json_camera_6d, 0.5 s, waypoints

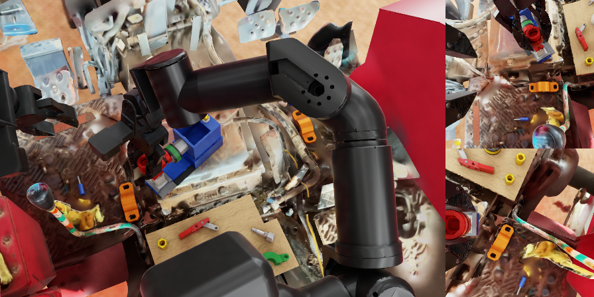R -185 48 1007, -18 59 79, -73 -62 30, 36. L -328 -48 880, 20 15 97, -94 30 15, 48. Camera 1167, 0 -44 -90
{"right": {"position": [-0.185, 0.048, 1.007], "rotation": [-0.665, 0.520, -0.536, -0.726, -0.619, 0.300], "gripper": 0.036}, "left": {"position": [-0.328, -0.048, 0.880], "rotation": [0.266, 0.942, -0.204, -0.942, 0.299, 0.152], "gripper": 0.048}}

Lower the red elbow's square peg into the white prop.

{"right": {"position": [-0.184, 0.052, 1.017], "rotation": [-0.669, 0.520, -0.531, -0.721, -0.628, 0.293], "gripper": 0.000}, "left": {"position": [-0.327, -0.048, 0.880], "rotation": [0.266, 0.942, -0.204, -0.942, 0.299, 0.152], "gripper": 0.048}}
